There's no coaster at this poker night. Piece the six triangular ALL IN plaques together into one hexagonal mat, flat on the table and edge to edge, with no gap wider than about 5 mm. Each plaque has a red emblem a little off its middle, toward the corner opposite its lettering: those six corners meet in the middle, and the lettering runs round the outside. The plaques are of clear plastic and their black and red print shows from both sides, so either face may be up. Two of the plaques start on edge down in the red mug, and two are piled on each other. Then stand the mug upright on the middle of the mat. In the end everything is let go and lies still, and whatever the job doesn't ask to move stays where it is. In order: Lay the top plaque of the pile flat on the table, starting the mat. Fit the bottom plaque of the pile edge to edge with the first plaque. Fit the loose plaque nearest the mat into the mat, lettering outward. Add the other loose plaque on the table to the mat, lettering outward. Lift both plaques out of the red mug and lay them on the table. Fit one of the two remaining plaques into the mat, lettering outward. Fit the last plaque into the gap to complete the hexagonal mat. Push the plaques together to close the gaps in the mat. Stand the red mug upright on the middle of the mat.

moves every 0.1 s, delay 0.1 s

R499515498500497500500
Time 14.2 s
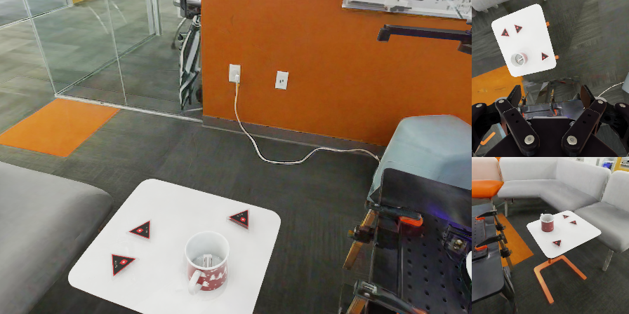C538 R520512397488599500555506583088e616442314

R498530496501493499500
R496543494501490499500
R496535495501491499500
R497536495502490499500
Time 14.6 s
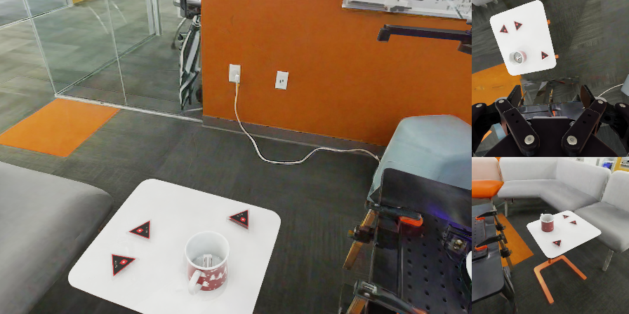C538 R520520396489599500551506586088e615442314

R497536496502489500500
R497542495502487500500
R498532496502490500500
R497534496502490500500
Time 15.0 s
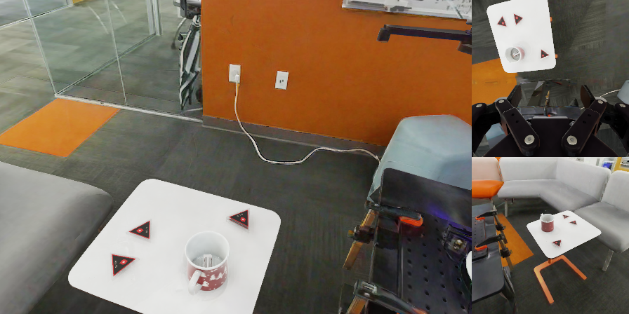C538 R519533394491600499542504590088e613442316

R497536496502489500500
R497542495502488500500
R498532497502490500500
R497534497502490500500
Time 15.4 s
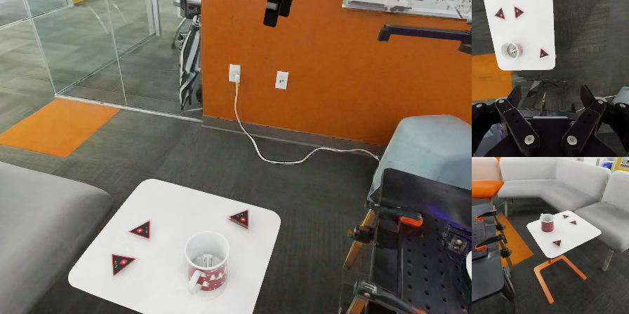C538 R518542392492600500535503594088e610442317

R496536497502489500500
R496542495501488500500
R497533497501490500500
R496535497501490500500
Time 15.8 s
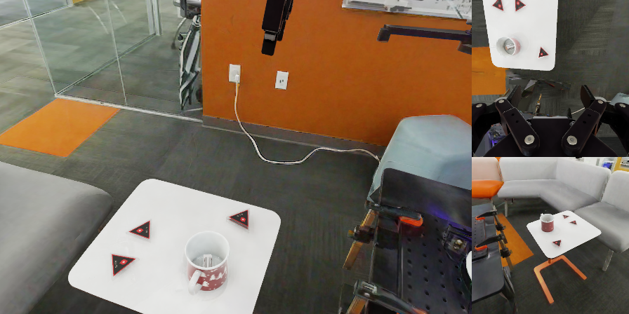C538 R517554391493600500526502597088e607442319

R495537497501489500500
R495542495501488500500
R496533496500491501500
R495535496500491501500
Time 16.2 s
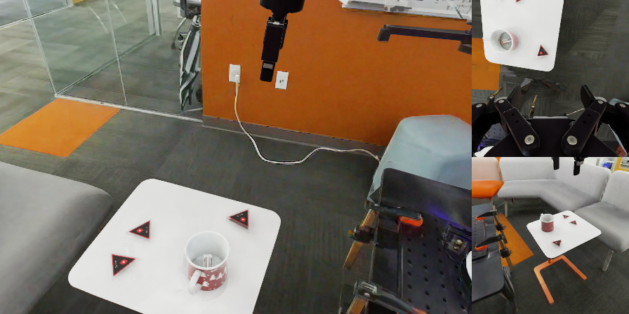C538 R517566389495600501516500599088e600443322

R495537497500490501500
R494542496500488501500
R495532497500491501500
R495535497500491500500
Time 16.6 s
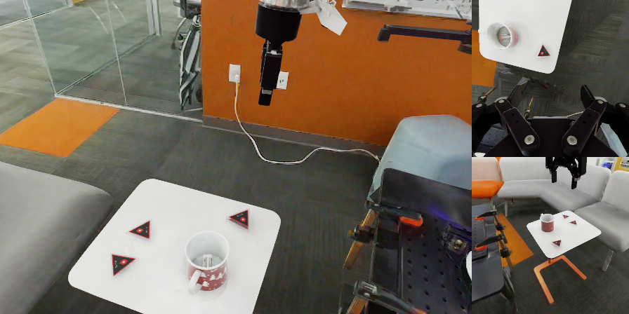C538 R516577387495600500507500600088e594445324

R494537496501490500500
R494543495501488500500
R494533496500491501500
R494536495500490500500
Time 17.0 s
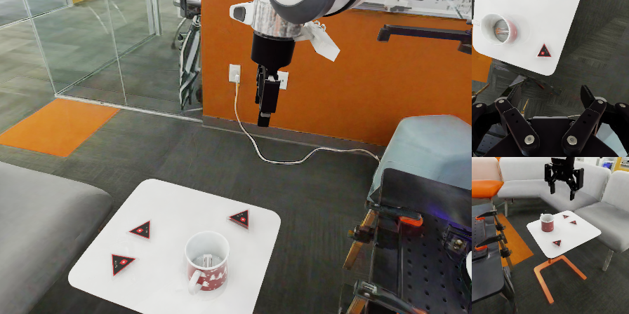C538 R515588386496600500498500600088e586447327

R493538496500489501500
R492543495501488501500
R493534497501491501500
R494536498501491500500
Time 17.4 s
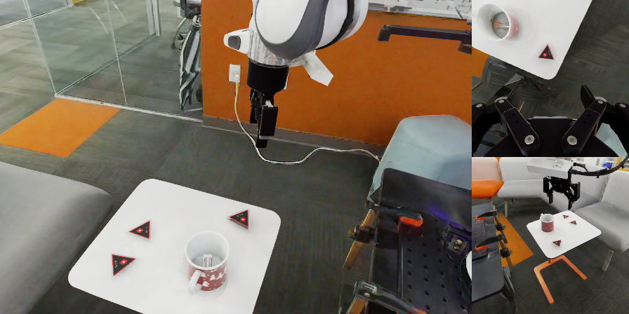C538 R514598384497600500489500599088e579451330

R494538499500490500500
R493543499500489500500
R492533502500491501500
R491536502500491501500
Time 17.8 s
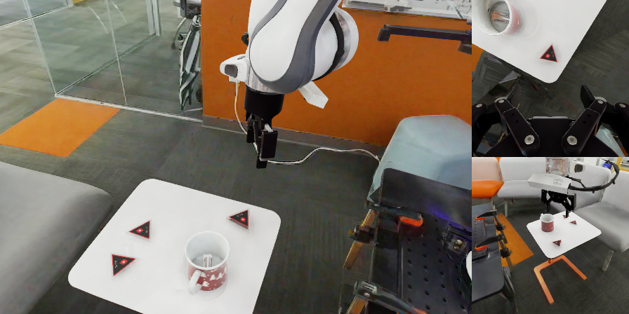C538 R515609381498600500480500598088e572456333

R489539502500490501500
R489544500500489501500
R490535502500491501500
R490537501500491500500
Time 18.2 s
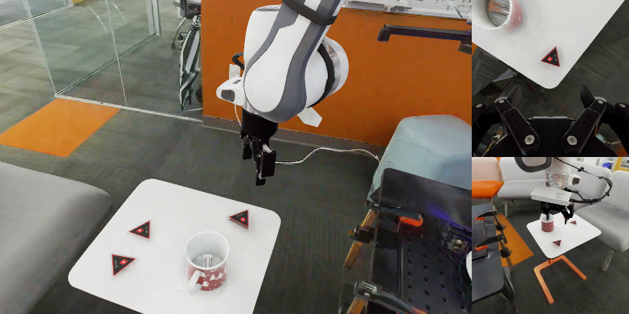C538 R514622379499600500470500595088e564463338

R489540501500490500500
R488544501500489501500
R489535502500491501500
R490535503500491501500
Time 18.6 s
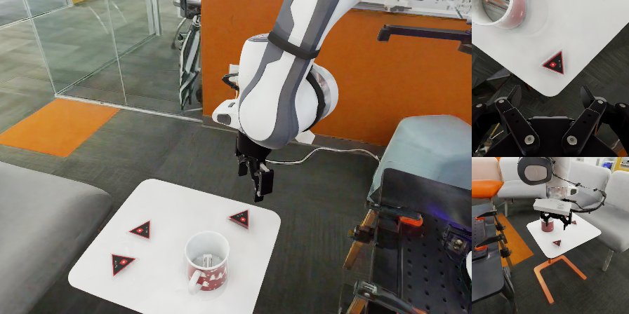C538 R513631378500600500463500593088e559469342

R490531504501492501500
R490528504501492501500
R490526503500492501500
R491522503500493501500
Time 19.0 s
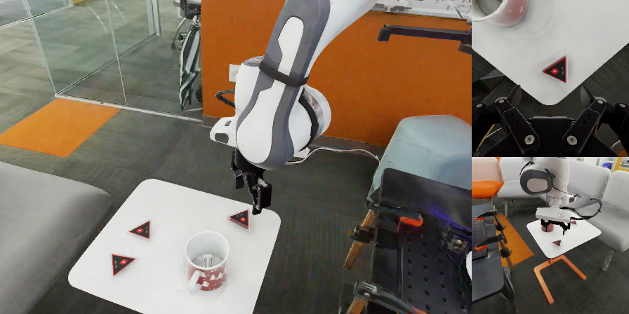C538 R513641377501600500456501590088e554477345

R491518504500494501500
R492514505500495502500
R492512505500496502500
R493511505500497502500
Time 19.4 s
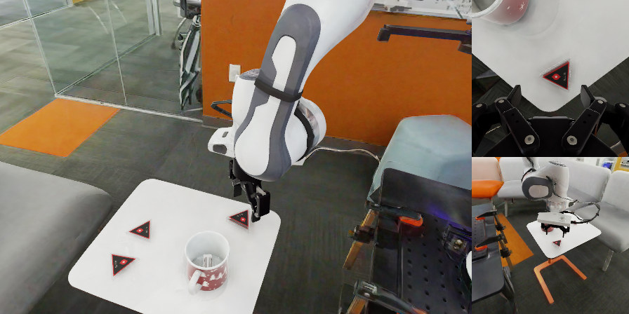C538 R512645376502600499453501588088e552481346

R493510505
R493511505
R493509505
R493506505
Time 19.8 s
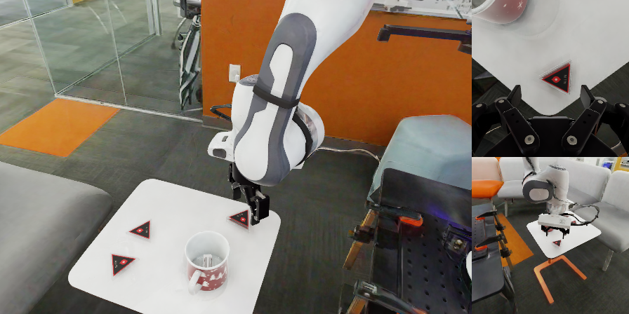C538 R512648376502600499453501588088e551483347

R493504505
R493502505
R494501505
R494501504
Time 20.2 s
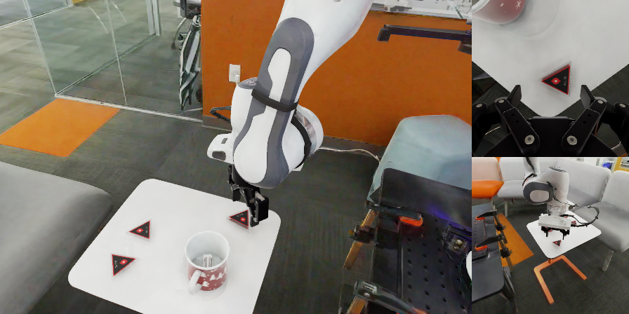C538 R511649376501600499452501588088e550484348

R496501504
R497501503
R498501501
hold
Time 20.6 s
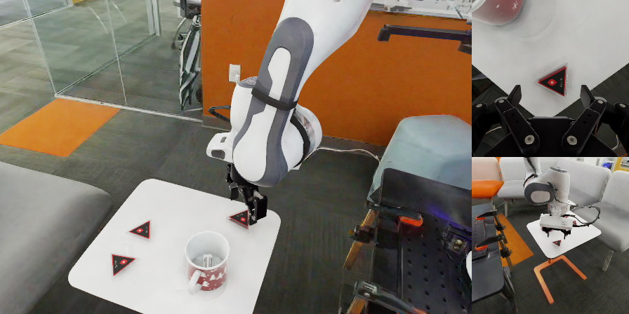C538 R510649378500600499451500587088e551485349

hold
hold
hold
hold
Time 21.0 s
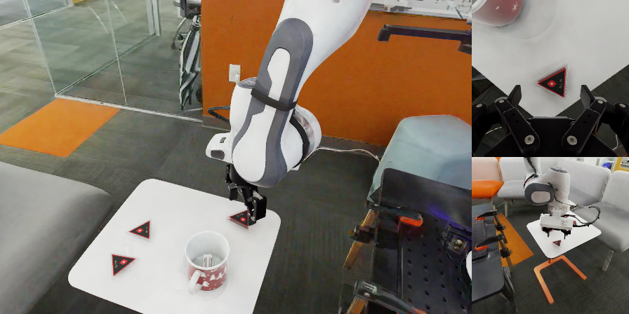C538 R510649377500600499451500587088e551484349

hold
R501479500
R501459500
R502460500
R506466497
R510477495
R513487494
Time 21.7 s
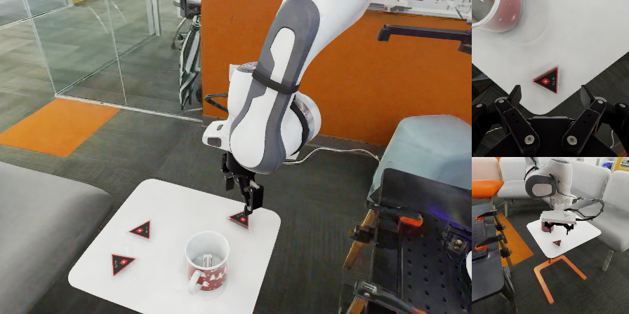C538 R507641379497600500451498587088e553479347

R513492494499501497500
R510494496
R505494498
R501496499
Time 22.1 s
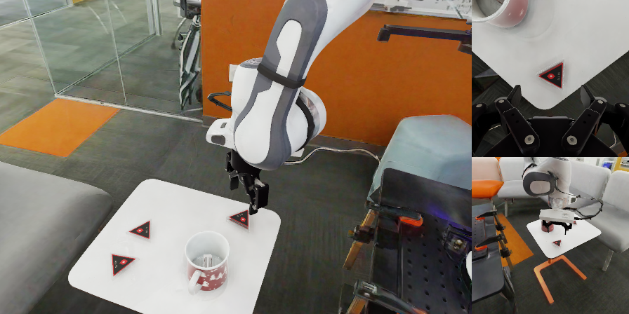C538 R511640378500600499451501587088e555477346

R499497499
hold
hold
R499502501
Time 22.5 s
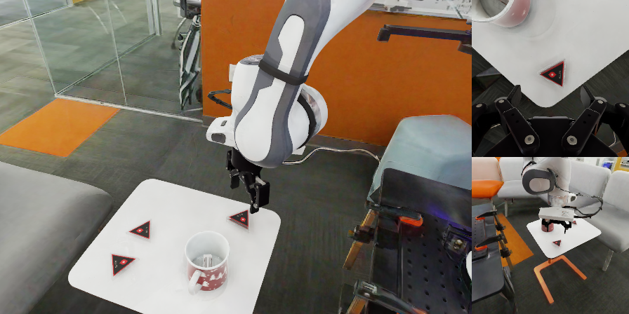C538 R510639377500600499451501587088e555476345

R499502501
R499502501
R499502501
R499502501
R499502501
R499502501
R499502501
R499502501
R499502501
R499502501
R499502501
R499502501
R499501501
R498501501
R498500501
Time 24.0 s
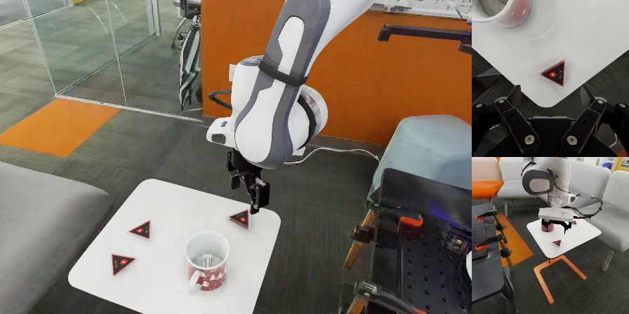C538 R511639377500600499452501587088e555476345

hold
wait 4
R501508500
R502514500
R503518500
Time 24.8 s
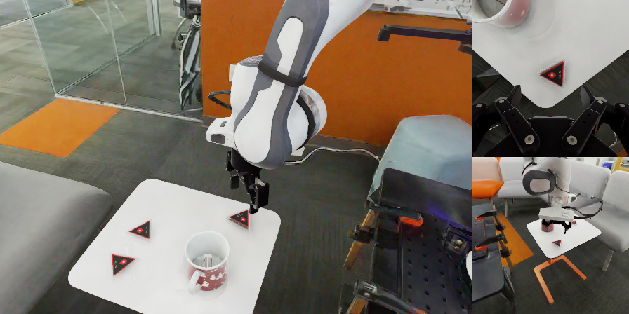C538 R511640377501600499452501587088e554477346

R502519501
R501517501
R499513501
R498511501
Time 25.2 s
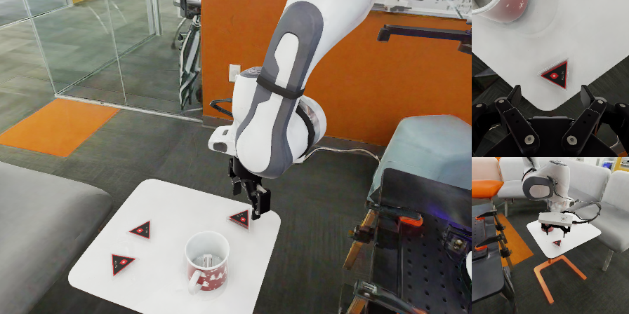C538 R512645377501600499452501588088e553480347

R497510500
R496510500
R496509500
R496506499
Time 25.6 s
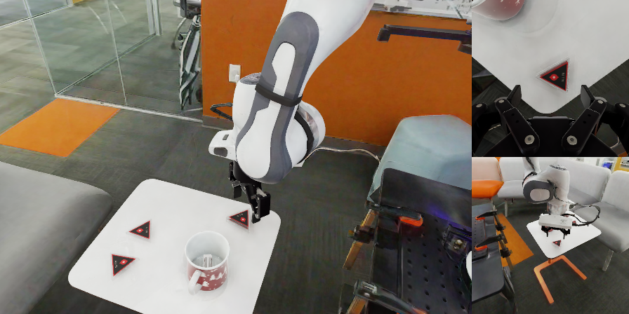C538 R512648378502600500452501588088e551483348

R496504499
R496502499
R496500499
R497500499
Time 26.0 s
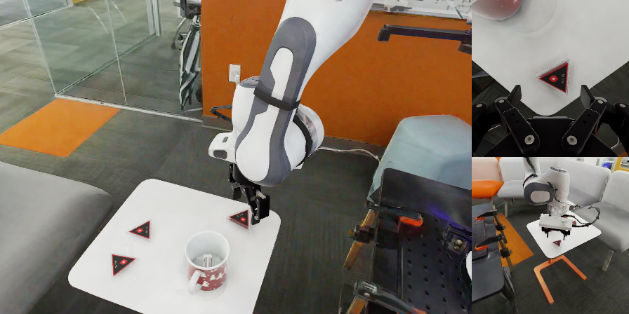C538 R512649378502600500452501587088e551484348

R497500498
R498500498
hold
hold
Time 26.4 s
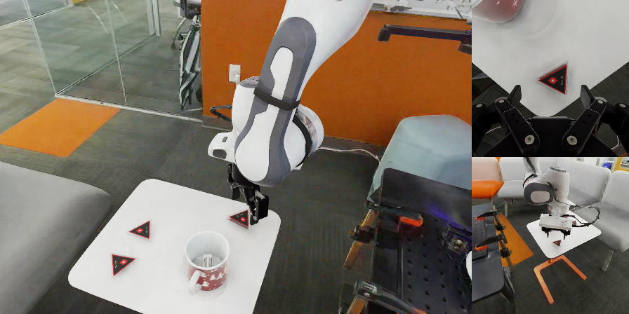C538 R511649377500600500452500588088e551484349

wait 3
R501480500
R501460500
R502461500
R505466498
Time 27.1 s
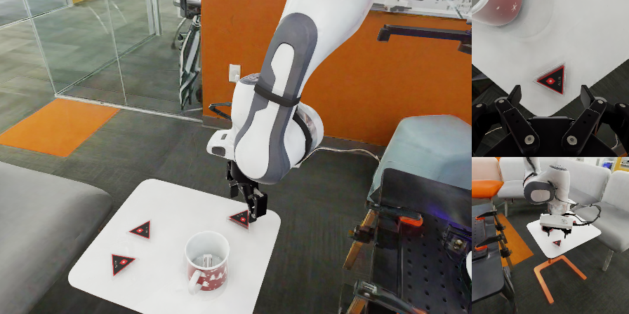C538 R509645378498600500452499588088e552482349

R509477496
R510487495
R510492495
R509493496
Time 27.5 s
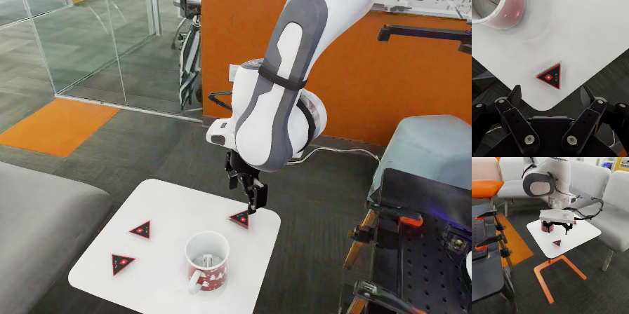C538 R510641378498600500452499587088e555478347

R507493498
R504494499
R502495500
R501498500
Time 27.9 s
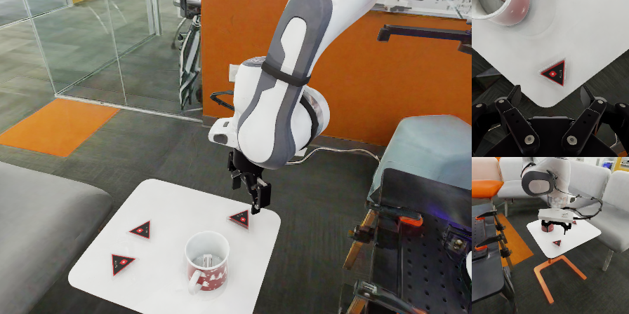C538 R511639377500600499452501588088e555476347

hold
hold
R499502500
R498502500
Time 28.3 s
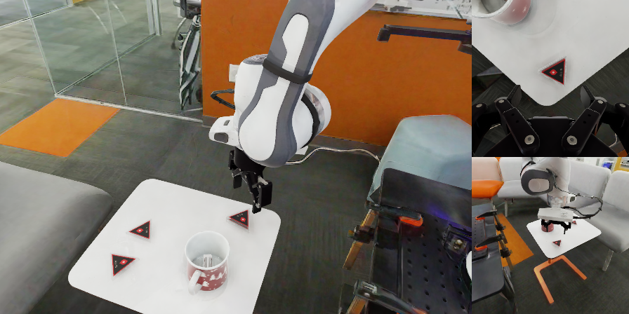C538 R512639377500600499451501587088e556476346

R499502501
R499502501
R499502501
R499502501
R499502501
R499502501
R498502501
R498502501
R498502501
R498502501
R498501501
R498501501
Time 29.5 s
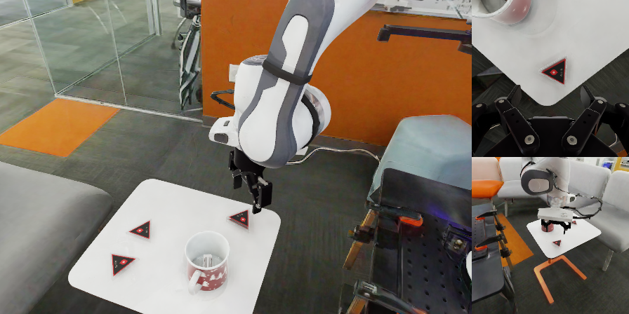C538 R512639377500600499452501587088e555476346

R498501501
hold
hold
hold
hold
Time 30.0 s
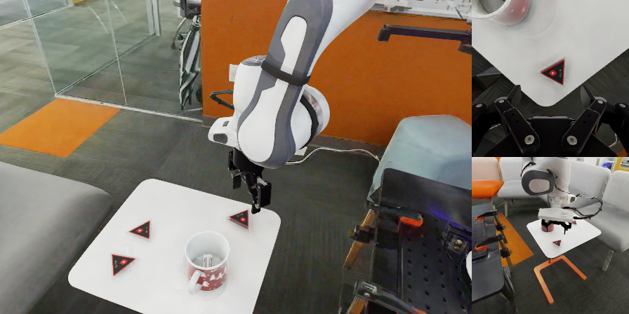C538 R512639377500600499452501587088e555476346

hold
R500507499
R500513499
R499518499
R499519500
R498517500
R497514500
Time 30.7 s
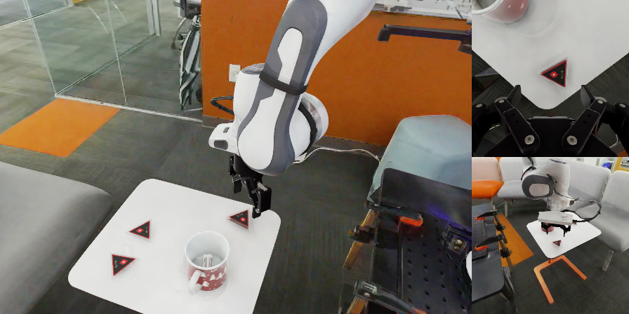C538 R512644377501600500452501587088e553480347

R497511500
R497510500
R497510499
R497509499
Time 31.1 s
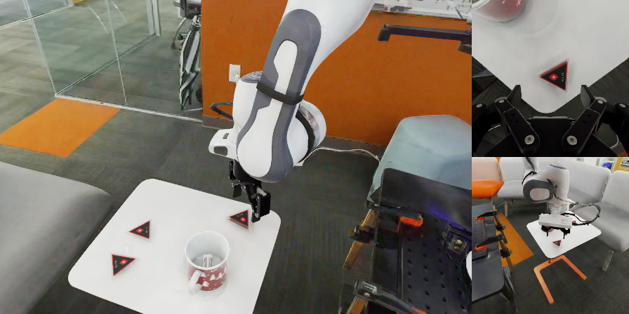C538 R512647378501600500452501587088e552482348

R497506499
R497504499
R497501499
R497500499
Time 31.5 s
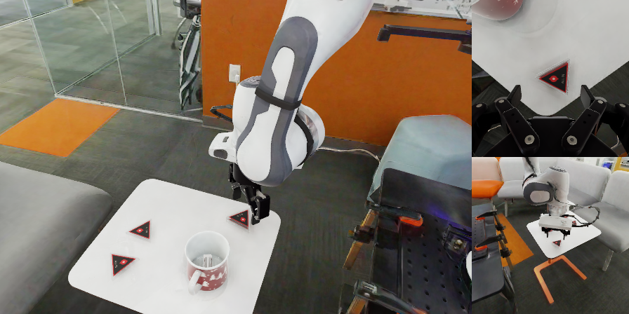C538 R512649378501600500452501587088e551484349

R497500498
R497500498
R498500498
hold
hold
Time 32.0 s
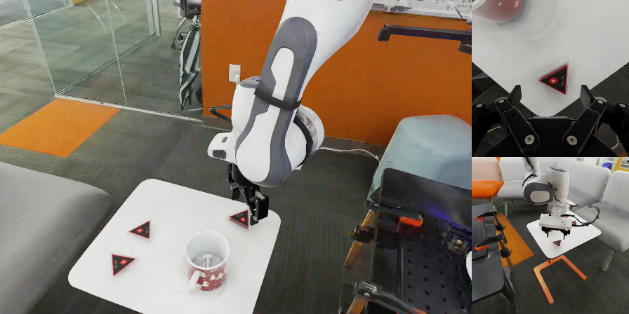C538 R511649377500600500452500587088e551484349

hold
hold
hold
hold
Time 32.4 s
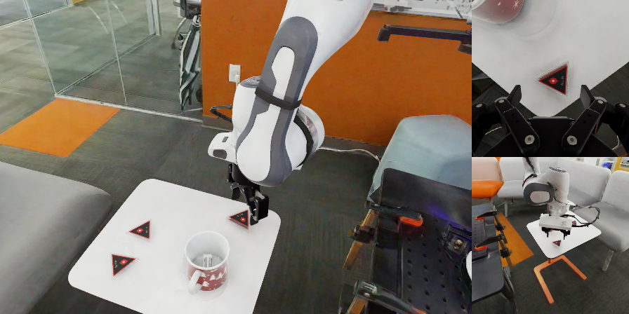C538 R511649377500600499452500588088e552483349

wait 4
R501480500
R501460500
R501461500
R505466498
R508478496
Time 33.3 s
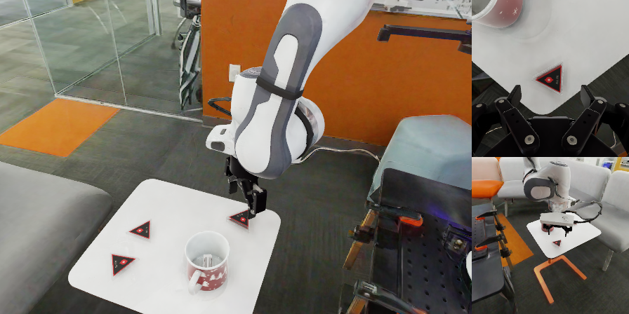C538 R509642379498600501451499587088e553480348

R510487495
R510492495
R509493496
R507493497
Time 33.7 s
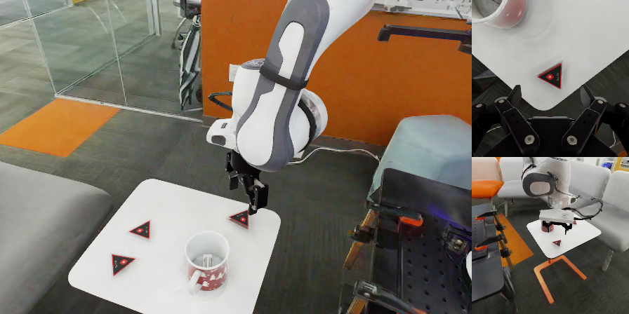C538 R510641378499600500451499587088e555478347

R504493499
R502495500
R501498500
hold
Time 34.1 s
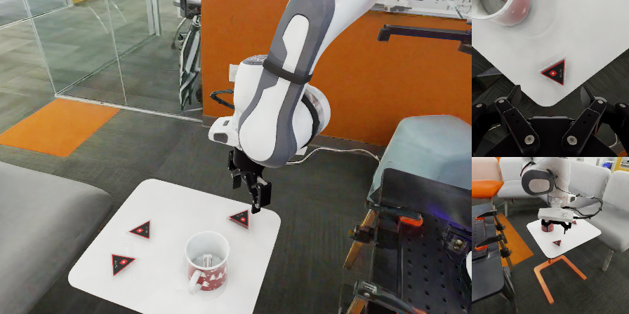C538 R512638377500600499452501588088e556476346

R499502499
R499502500
R499502501
R499502501
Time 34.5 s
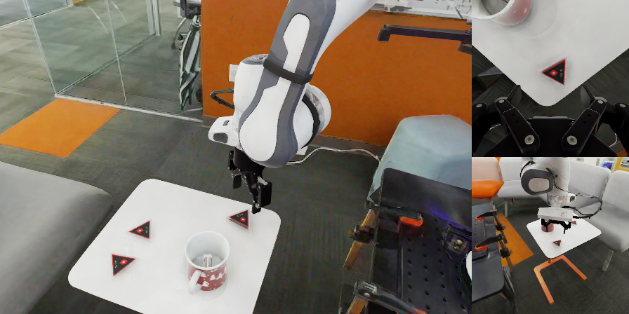C538 R512638377500600499452501587088e556475346

R499502501
R499502501
R499502501
R499502501
R499502501
R499502501
R499502501
R499502501
R499502501
R498501501
R498501501
R498501502
R498501502
R498500501
hold
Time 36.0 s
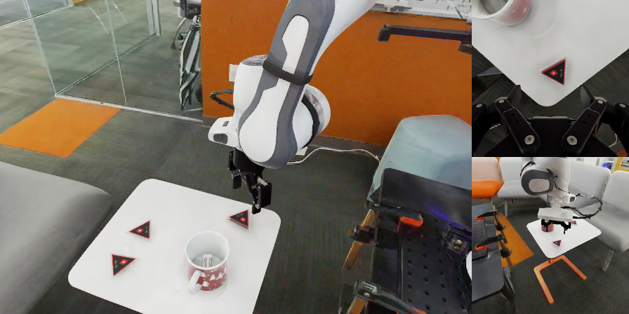C538 R512639377500600499452501587088e555476346

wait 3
R500508500
R500514500
R500519500
R500519500
